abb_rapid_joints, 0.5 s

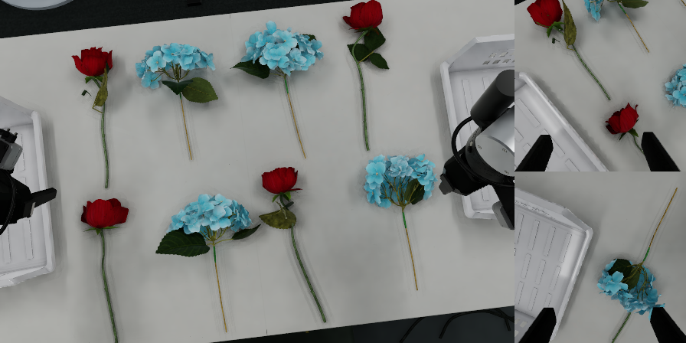R joints -42 -78 37 -101 -71 85 103, 306 -395 211, -13 -14 -98, -36 93 -9, 90. L joints -40 89 -55 -88 124 31 139, 376 377 198, 35 -38 -86, -58 -81 12, 89. Camera 231 -16 962, 16 -2 -99, -11 -99 0
T_ROB_R: MoveAbsJ [-41.5,-77.9,36.9,-100.5,-71.1,84.5,103.0], vmax, fine, tool0;
T_ROB_R: g_MoveTo 90.4;
T_ROB_L: MoveAbsJ [-40.3,88.6,-54.8,-87.7,124.4,30.8,138.6], vmax, fine, tool0;
T_ROB_L: g_MoveTo 89.0;

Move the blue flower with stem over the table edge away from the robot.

Stop;
